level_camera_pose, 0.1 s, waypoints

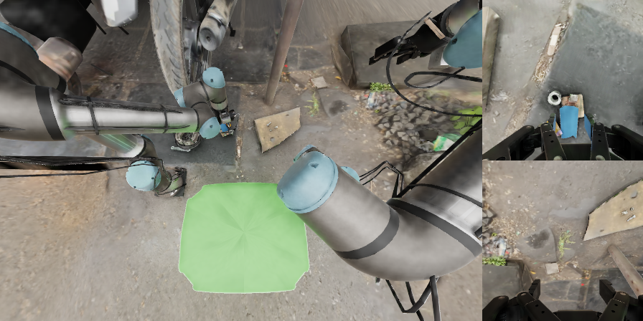R 486 331 470, 2 88 48, -100 2 0, 88. L -102 672 445, 0 100 0, -93 0 -37, 48. Camera 744, -1 95 32, 100 1 0
R621583368502588548400502500088 L474668361500600500407500463048

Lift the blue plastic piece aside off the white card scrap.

L474668361500600500407500463049
